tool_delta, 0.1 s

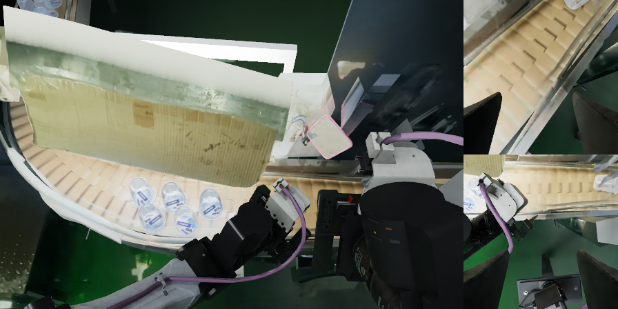R 156 434 144, 3 64 76, 100 -1 -3, 72. L 113 667 241, 71 41 58, 63 0 -77, 77. Camera 811, 0 86 52, 100 0 0

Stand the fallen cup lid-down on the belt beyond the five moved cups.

R499498499501499500499 L499524537488507506499
